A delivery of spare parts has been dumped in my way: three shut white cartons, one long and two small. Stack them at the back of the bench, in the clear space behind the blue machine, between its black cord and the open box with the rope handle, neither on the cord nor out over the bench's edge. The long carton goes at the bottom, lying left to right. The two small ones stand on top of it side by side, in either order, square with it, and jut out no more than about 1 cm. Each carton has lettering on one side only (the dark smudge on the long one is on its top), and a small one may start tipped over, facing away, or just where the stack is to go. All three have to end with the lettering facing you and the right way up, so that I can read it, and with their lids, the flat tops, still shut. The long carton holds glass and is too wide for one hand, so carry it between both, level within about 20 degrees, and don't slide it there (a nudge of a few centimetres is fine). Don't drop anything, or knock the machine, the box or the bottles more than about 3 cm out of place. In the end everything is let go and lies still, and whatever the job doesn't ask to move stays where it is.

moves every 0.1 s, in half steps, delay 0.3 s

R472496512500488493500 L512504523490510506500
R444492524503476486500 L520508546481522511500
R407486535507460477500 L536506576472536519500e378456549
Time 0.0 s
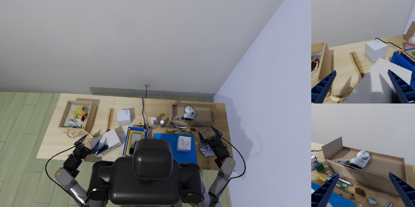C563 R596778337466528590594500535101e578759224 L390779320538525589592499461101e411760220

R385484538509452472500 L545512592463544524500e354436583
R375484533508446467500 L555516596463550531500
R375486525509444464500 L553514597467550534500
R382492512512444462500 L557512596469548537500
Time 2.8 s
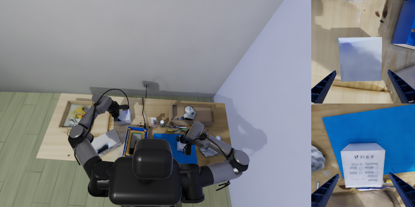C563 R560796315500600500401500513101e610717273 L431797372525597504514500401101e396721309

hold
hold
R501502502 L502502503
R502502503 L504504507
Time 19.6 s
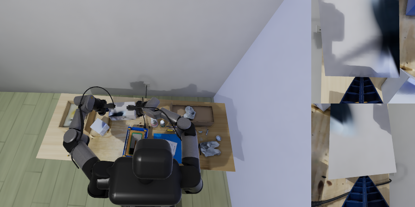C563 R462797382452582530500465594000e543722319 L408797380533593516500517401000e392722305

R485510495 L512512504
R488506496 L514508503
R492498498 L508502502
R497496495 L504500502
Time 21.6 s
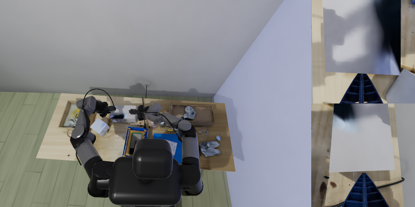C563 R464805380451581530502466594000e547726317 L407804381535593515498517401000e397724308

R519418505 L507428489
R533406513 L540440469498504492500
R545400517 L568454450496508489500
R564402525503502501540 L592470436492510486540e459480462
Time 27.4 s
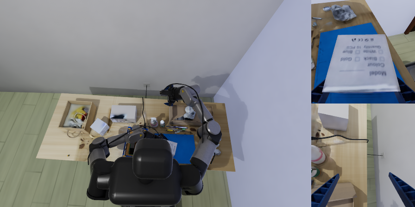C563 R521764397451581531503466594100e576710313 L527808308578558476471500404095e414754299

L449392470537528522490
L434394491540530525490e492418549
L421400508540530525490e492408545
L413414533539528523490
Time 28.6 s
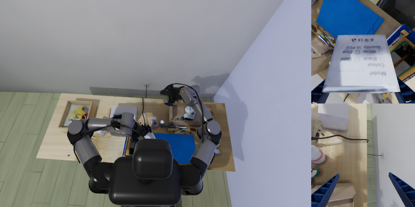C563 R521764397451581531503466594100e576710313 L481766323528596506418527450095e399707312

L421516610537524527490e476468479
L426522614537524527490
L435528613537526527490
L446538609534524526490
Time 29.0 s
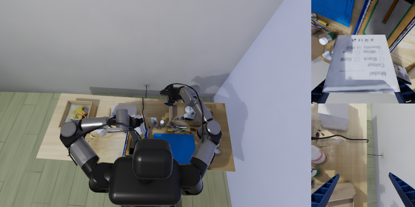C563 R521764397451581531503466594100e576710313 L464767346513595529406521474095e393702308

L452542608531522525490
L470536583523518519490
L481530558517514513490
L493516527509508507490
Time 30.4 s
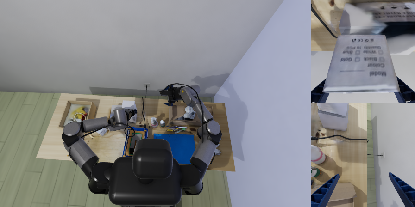C563 R521764397451581531503466594101e576710313 L450780377501582557400500503095e392708308

L500506500500500500514
L500504500500500500507
L500504500500500500506
hold
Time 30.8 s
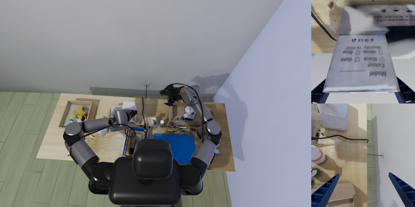C563 R521764397451581531503466594101e576710313 L450782377501582557400500503095e393710308

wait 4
L501494495
L501488490
L498478485
L495470484
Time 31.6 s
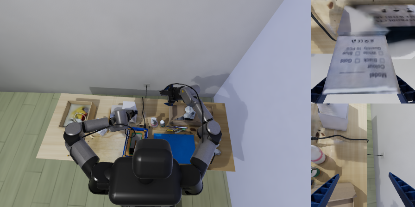C563 R521764397451581531503466594101e576710313 L451783377502582557400500503100e392709308

L497466483
L499466482
L498462478
L497458476
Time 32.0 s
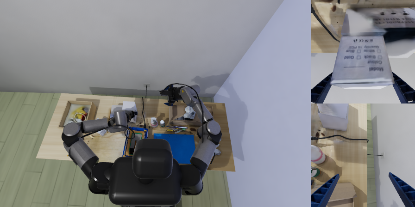C563 R521764397451581531503466594101e576710313 L450778373502582557400500503100e391707307

L490452471497496499500
L480448466493492500500e488448484
L449456470483480499500e486442476
L421468473473468498500
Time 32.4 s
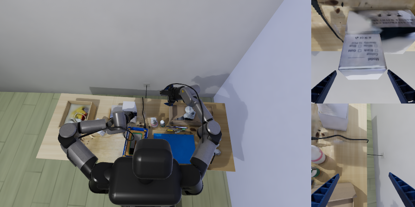C563 R521764397451581531503466594101e576710313 L450771367501583556400500502100e389701304

L393484477465458495500
L382496477463452492500
L375514477466448490500
L375526477468448489500
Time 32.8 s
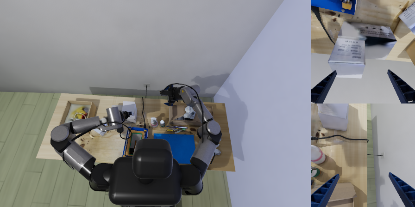C563 R521764397451581531503466594101e576710313 L436766360494592538402501482100e385694299

L378542475471448487500
L381554476477448486500
L392572476484448489500
L402582477488448491500
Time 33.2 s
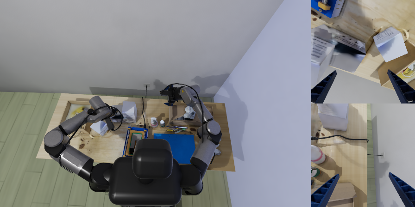C563 R521764397451581531503466594101e576710313 L411770356493599512415501447100e381693293

L424590478490456492500
L439590483492462495500
L470568488496478498500
L487546494497490499500
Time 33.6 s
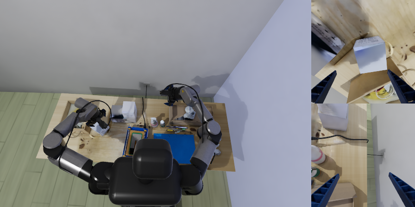C563 R521764397451581531503466594101e576710313 L391786352498600502439501421100e378698290

L497520499
L499508498
hold
hold
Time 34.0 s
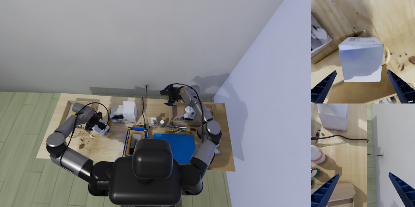C563 R521764397451581531503466594101e576710313 L387797351500600500448499415100e378702291

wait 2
L499502503
L499504505
L499510503
L500514500
L502516499
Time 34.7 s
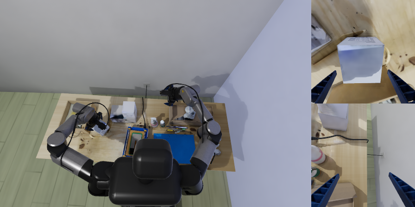C563 R521764397451581531503466594101e576710313 L387797351500600500448499415100e378703291

L502516499
L500516500
L499518498
L502522499
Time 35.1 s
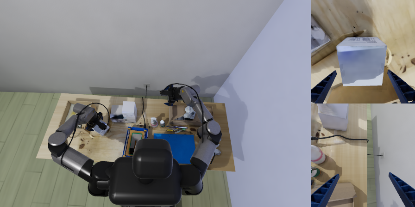C563 R521764397451581531503466594101e576710313 L387800351500600500448500415100e378704292

L502526499
L502532499
L499534498
L501524497
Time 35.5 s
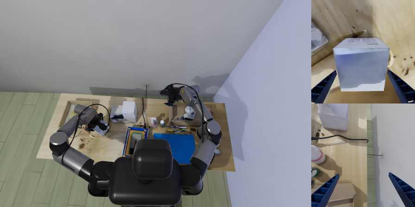C563 R521764397451581531503466594101e576710313 L387804352500600500448500415100e379706293

L501514497
L500506500500500500460
L500502500500500500460
L500500500500500500460
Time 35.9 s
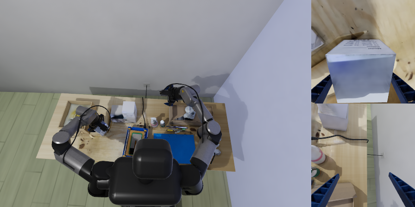C563 R521764397451581531503466594101e576710313 L387809351500600500448500415100e379708294

L500500500500500500460
L500500500500500500460
hold
hold
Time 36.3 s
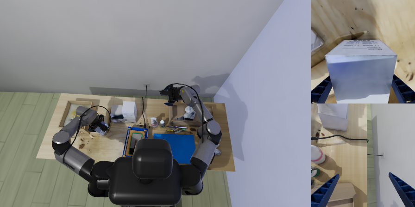C563 R521764397451581531503466594101e576710313 L387809351500600500448500415095e379708294

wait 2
L502488499
L502474499500502500490
L504446495502512499490
L508424490502522499490
L519404489502534499490
L531392489502542499490
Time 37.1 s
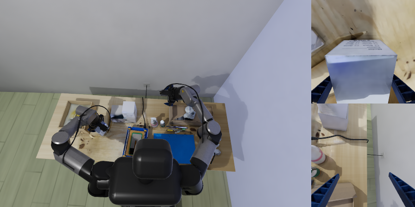C563 R521764397451581531503466594101e576710313 L388804350500600499445499417095e378705292

L547394505502546499490
L558400519503548501490
L571422544502550499490
L579440562502550499490
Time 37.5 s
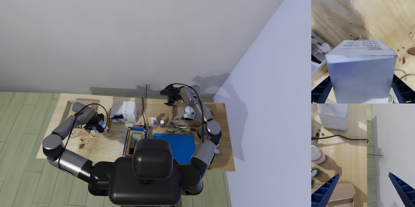C563 R521764397451581531503466594101e576710313 L393785348500600499424499436095e377697289

L579468581502550499490
L572488594502550499490
L561508594500546500490
L551518593502542499490
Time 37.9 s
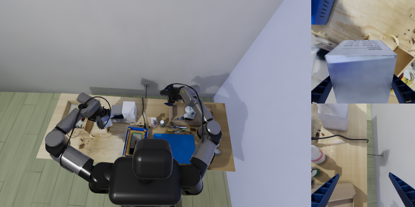C563 R521764397451581531503466594101e576710313 L408773359500600500405499468095e385697298

L535520570500532500490e575508555
L524516551500522500490e563498539
L507504528500510500490
L502500508
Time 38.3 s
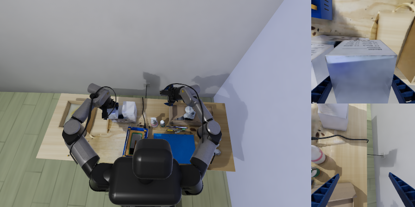C563 R521764397451581531503466594101e576710313 L418776377500600500400500498095e398701312

hold
hold
hold
L504504500
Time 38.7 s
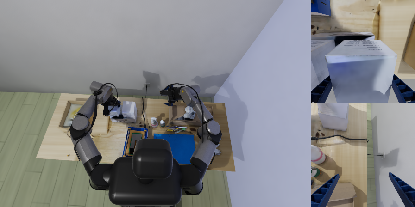C563 R521764397451581531503466594101e576710313 L419777380500600500400500502095e404701315

L507512500
L510518501
L510522501
L507520500e505492501
L502516499e505488501
L496508500
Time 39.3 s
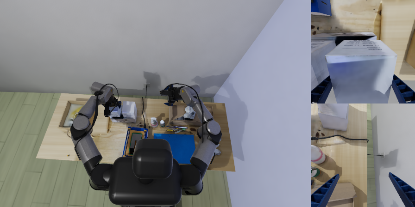C563 R521764397451581531503466594101e576710313 L420780380500600500400500503095e405702316

L497506502
L497506502501500502514
L497506499501500502506
L497506499501500502505
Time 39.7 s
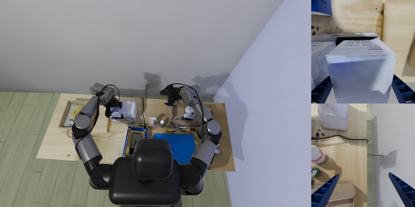C563 R521764397451581531503466594101e576710313 L421782380501600500400501503095e406701316

hold
hold
hold
L498492501
